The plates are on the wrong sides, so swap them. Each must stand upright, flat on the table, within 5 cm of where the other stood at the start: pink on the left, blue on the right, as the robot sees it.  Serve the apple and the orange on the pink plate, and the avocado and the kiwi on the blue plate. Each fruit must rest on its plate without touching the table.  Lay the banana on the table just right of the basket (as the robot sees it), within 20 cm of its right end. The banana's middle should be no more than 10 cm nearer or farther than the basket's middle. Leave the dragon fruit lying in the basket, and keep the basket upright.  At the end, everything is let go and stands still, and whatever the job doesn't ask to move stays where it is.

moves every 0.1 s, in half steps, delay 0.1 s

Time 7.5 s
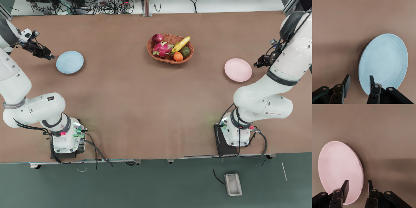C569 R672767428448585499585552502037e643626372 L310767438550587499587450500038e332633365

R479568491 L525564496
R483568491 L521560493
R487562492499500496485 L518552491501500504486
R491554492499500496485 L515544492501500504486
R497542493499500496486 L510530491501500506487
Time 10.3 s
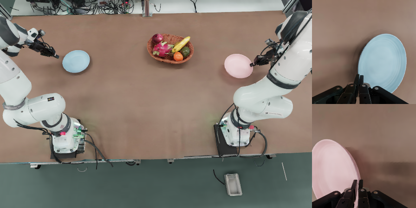C569 R663764428448585502585552504004e639622366 L320764439550587503587450497000e336628361

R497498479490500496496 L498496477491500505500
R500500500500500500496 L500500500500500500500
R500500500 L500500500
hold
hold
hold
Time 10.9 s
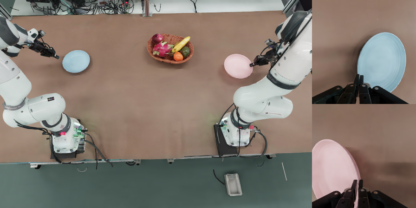C569 R663764427448585502585552504004e639621365 L320764439550587503587450497000e336628361

L500500502500502500514
L499502506498504502507
L498504510496506501519
L495506515495510503508
L493506519493512503529
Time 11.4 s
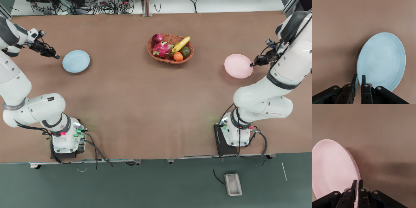C569 R663764427448586502586552504004e639621365 L321764439550587503587450496016e336628361

L491508519491514505521
L488510514491514505517
L486512512491512505506
L487510506491510503500
L488508502491508503500
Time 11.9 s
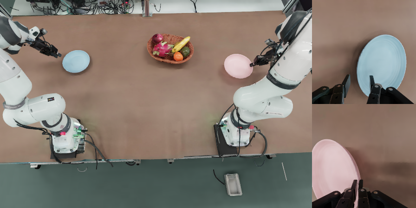C569 R663764427448586502586552504004e639621366 L321765442550587500587451492037e336630363

L490506500491506503500
L488504500491506503500
L488502498493506503500
L488502498493506505500
L488504498493504505500
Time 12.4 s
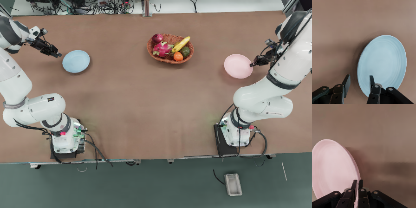C569 R663764427448585502585552504004e639621366 L321765442550587499586450492038e336631364

L488504498493504505500
L490504498493504505500
L490504498493504505500
L488504498493504505500
L488504498493504505500
L488504498493504505500
L488504498493504505500
L488504498493504505500
L492502499493502503500
L496502501494500501500
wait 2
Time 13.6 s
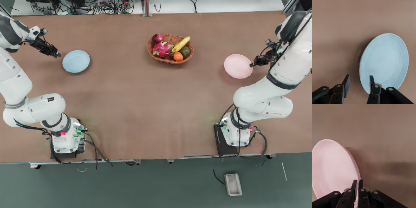C569 R663764427448585502585552504004e639621366 L320766442548587496587451491037e336631365

hold
hold
hold
hold
hold
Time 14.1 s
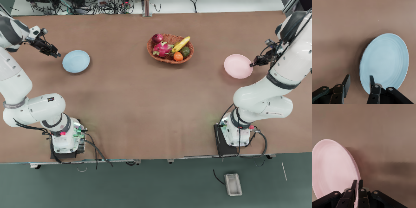C569 R663764427448585502585552504004e639621366 L320766442548587495587451492038e336632365

L507516497
L515532496
L525546496
L529556499
L530554501
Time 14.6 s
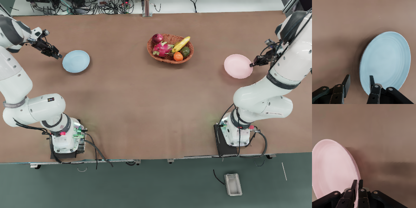C569 R663764427448585502585552504004e639621366 L322770441548587493587451492038e336634367

L530548501
L528540501506498499486
L526532502506496499486
L522520502509496497487
L518510503509496497500
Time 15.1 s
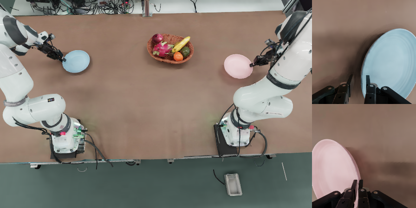C569 R663764427448585502585552504004e639621366 L325778441547588491587452492023e336637371

L514502502509496497500
L512498502509496497500
L512498502509496497500
L512498502509496497500
L512498502509496497500
L511498498507498497500
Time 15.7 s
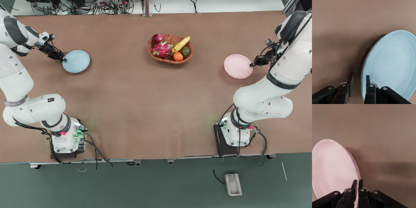C569 R663764427448585502585552504004e639621366 L326779442547588493587452493023e336637371

L509496493504500499477
L507496493504500499477
L505496493502500498479
L503494494502500498493
L499492492
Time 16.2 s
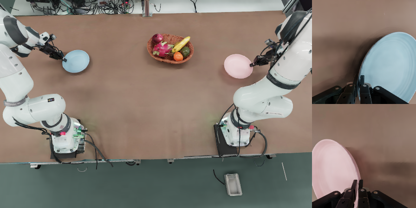C569 R663764427448585502585552504004e639621366 L326779442548588495587452493003e336637371

L501490492
L502472490
L504452490
L514428488
L525408484
L530406479
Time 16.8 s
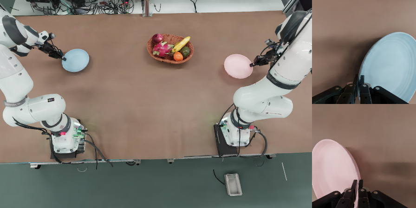C569 R663764427448585502585552504004e639621366 L327774443548587496587452491003e337634368

L532412475
L525438474
L514462474
L506480477493500503497
L501490480493500503497
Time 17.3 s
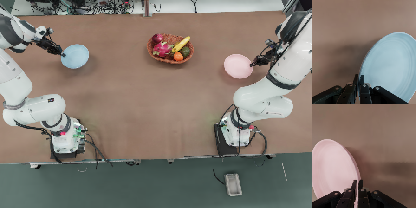C569 R663764427448585502585552504004e639621366 L331764442549587498587451491003e340628362

L499492484493500503497
L498490488493500503497
L498490489495500503497
L498488489495500503497
L498488489495500503497
L498488489495500503497
L498488489495500503497
L498488489495500503497
L498490489
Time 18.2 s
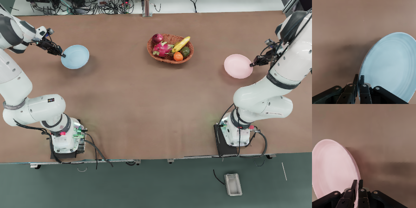C569 R663764427448585502585552504004e639621366 L331764441549587497587451491003e340628362

L498490489
L499492492
L499496492
L499498494
L499498494
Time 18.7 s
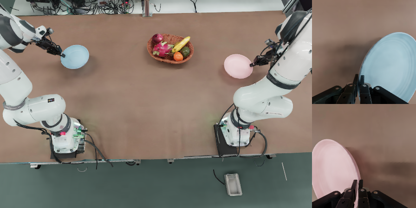C569 R663764427448585502585552504004e639621366 L331763441548588496587452492003e340627361

L499498494
L499498496
L499498496
L499498496
L499498496
L499498496
L499498496
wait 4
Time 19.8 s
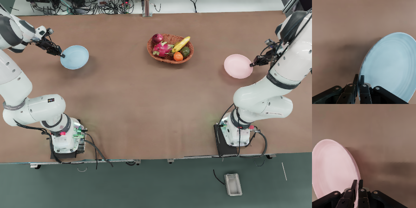C569 R663764427448585502585552504004e639621366 L331763440548588496587452492003e341627361

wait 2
R477500490500496500497 L517500497
R457500481500492500497 L534500491500502500497
R417500462500486500496 L559500483500504500497
R385496445500480498497 L576500480
R363492433501476496497 L591498476502504500497
R352484425503474494497 L602498474504504501497
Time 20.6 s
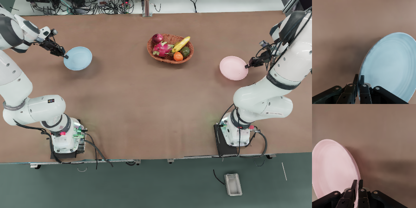C569 R650766423446584496583554509004e636620364 L341763437548587492587451490003e344625359

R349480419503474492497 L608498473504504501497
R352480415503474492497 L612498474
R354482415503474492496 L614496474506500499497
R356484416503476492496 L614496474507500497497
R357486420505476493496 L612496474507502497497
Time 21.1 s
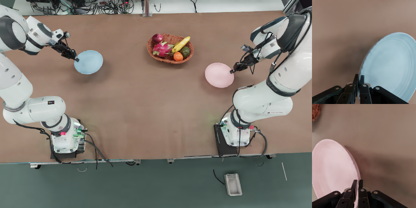C569 R621765411448584486581554524004e628614354 L362763431547588489586452485003e350621355

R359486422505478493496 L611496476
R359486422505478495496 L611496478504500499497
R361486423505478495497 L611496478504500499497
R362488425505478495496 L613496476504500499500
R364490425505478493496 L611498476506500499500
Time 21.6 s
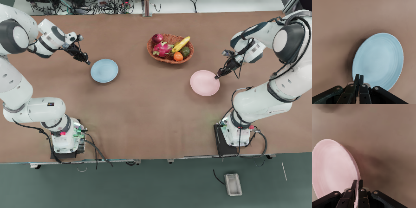C569 R593764399451584477576554537004e621612346 L383763425547587486585452481000e356619351

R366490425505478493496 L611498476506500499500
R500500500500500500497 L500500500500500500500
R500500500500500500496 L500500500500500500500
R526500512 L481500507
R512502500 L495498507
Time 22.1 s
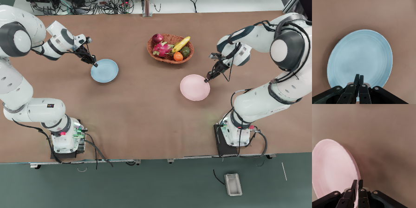C569 R582764395452584475574554540004e617611343 L391763422546588486586452480000e359618350

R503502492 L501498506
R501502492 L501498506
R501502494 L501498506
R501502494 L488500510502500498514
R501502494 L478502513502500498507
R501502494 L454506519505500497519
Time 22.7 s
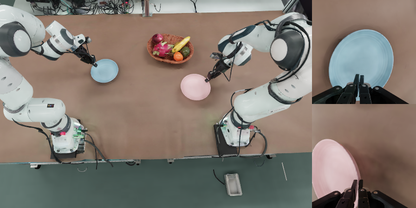C569 R582764395452584475574554540004e617611344 L391763422546588486586452481013e358618350

R501502494 L435510526505500497508
R501500494 L424514528505500497529
R501500494 L424516532505500495521
R503500496 L438518530505502495517
R503500496 L453520529503502496506
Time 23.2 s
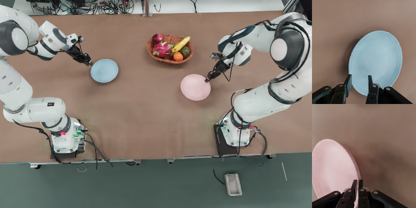C569 R581764395452584474573554541004e617611344 L378763424547588489586452482037e355618350

R503500496 L474520524
R503500496 L489518520
R503500496 L495518519
R503500496 L497516518
R503500496 L497516516
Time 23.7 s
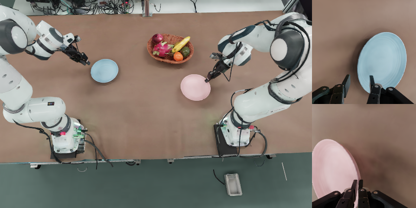C569 R581764395452584474573554541004e617611344 L375763425547588490586452482037e354619351

L495516515
L495516515
L495516515
L495516515
L496514513
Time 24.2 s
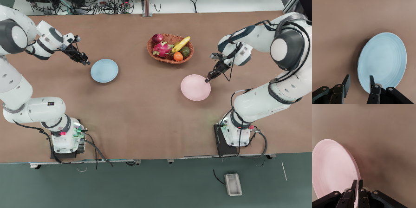C569 R582764395453584474573554541004e617611344 L375764426547588490586452481037e354619352

L496512510
L499506506
hold
hold
L500496500
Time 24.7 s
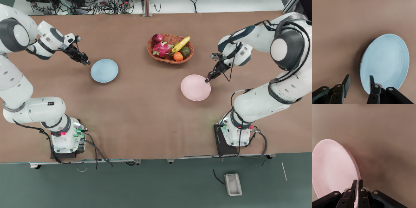C569 R582764394453584473573554541004e617611344 L375766427548587489585451481037e353621355

L500496500
L500496498
L500496498
L500496498
L500496498
L500496498
L500496498
L500496498
L500496498
L500496498
L507510497
L515526494
L524540492
L532556491
L532562493
L531562495
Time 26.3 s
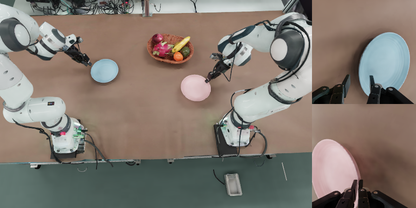C569 R582764394453584473573554541004e617611344 L377770426548587488585451479038e353622357

L527554496502496500486
L525548498502496500486
L520534501504496501487
L516526503
L512518504
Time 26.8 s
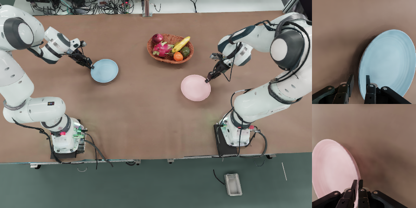C569 R582764394453584473573554541004e617611344 L380776425548587488584450479023e354624361

L510514504
L510514504
L510514504
L510514504
L508514499
L507512497500498500477
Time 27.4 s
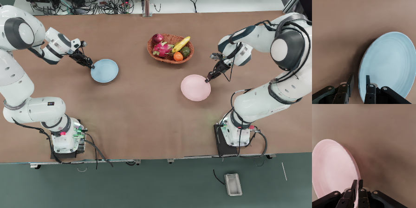C569 R582764394453584474573554541004e617611343 L381776426548587490585451480023e354625361

L503508494500500500477
L501504496500500500479
L500500498500500500493
hold
hold
